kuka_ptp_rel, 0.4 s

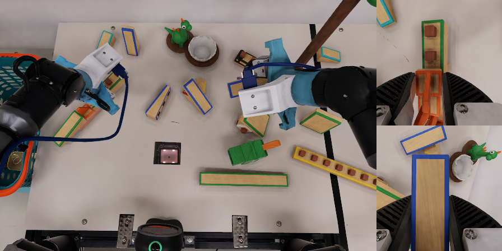R joints 9 84 -70 20 52 -110, 362 -152 176, 43 35 -83, 80 28 53, 31. L joints -19 97 -69 14 46 17, 391 208 81, 39 6 -92, -61 -74 -30, 29. Camera 117 -22 690, 28 1 -96, 1 -100 0

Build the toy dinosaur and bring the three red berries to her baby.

R: GRIP(0.0)
L: PTP_REL {A1 0.58, A2 0.02, A3 -0.23, A4 -0.28, A5 0.08, A6 0.77}
L: GRIP(0.0)
